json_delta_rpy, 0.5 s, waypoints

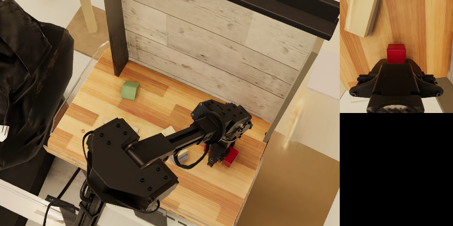R 304 -133 34, 0 0 -100, 98 -18 0, 30. Camera 9 -160 886, 35 16 -92, 42 -91 0

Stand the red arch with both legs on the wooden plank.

{"arm": {"position": {"x": -13.2, "y": 46.5, "z": 59.0}, "rotation": {"roll": 0.1, "pitch": -1.0, "yaw": -13.5}, "grip": 0.38}}
